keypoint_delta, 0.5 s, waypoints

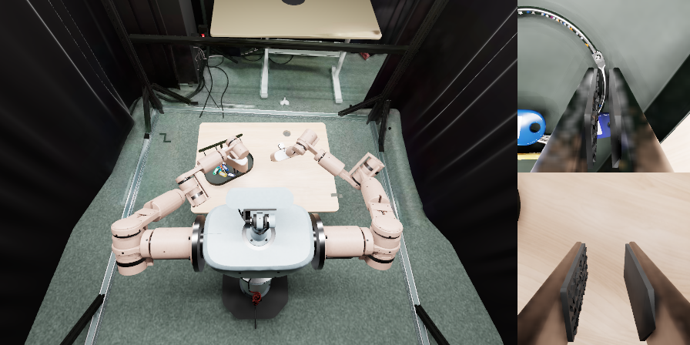R 135 1242 761, -17 88 45, 93 0 36, 24. L -103 1342 718, 0 100 6, 86 3 -52, 6. Camera 1357, 2 88 47, 100 -2 0

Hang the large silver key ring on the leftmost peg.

R500500500505500501496500498 L500487499496500503505500497
